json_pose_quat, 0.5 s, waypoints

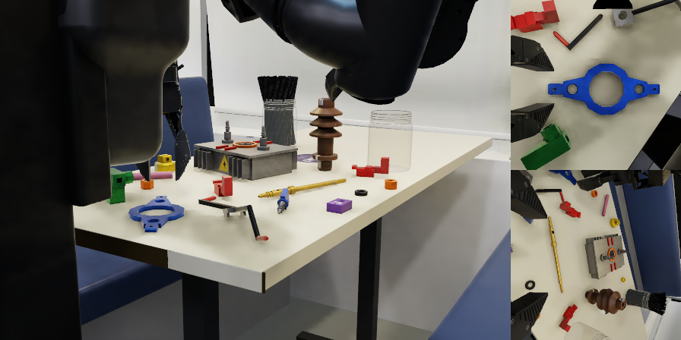R 313 -266 202, 36 70 -62, 89 -46 0, 101. L 176 57 47, -15 -12 -98, -60 80 -1, 49. Camera -680 -699 297, 83 53 -21, 54 -84 0
{"right": {"position": [0.313, -0.266, 0.202], "rotation": [0.228, -0.767, -0.469, -0.373], "gripper": 0.101}, "left": {"position": [0.176, 0.057, 0.047], "rotation": [0.089, 0.312, -0.945, 0.035], "gripper": 0.049}}

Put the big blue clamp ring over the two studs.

{"right": {"position": [0.313, -0.266, 0.201], "rotation": [0.228, -0.768, -0.469, -0.373], "gripper": 0.102}, "left": {"position": [0.167, 0.056, 0.014], "rotation": [0.091, 0.314, -0.945, 0.033], "gripper": 0.033}}
